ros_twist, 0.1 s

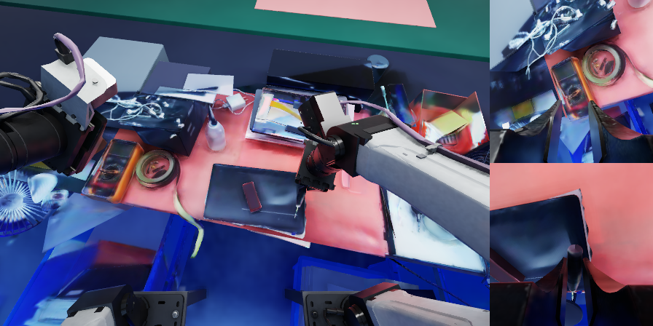R 269 -147 63, 30 -4 -95, -32 -95 -6, 17. L 275 254 256, 75 -15 -64, -51 -75 -42, 30. Camera 61 -2 558, 47 0 -88, 0 -100 0

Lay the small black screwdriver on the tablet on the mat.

right_twist: {linear: {x: 0.025, y: 0.105, z: -0.046}, angular: {x: 0.00, y: 0.14, z: 0.01}}
right_gripper: {position: 0.004}
left_twist: {linear: {x: 0.000, y: 0.000, z: 0.000}, angular: {x: 0.00, y: 0.00, z: 0.00}}
left_gripper: {position: 0.029}
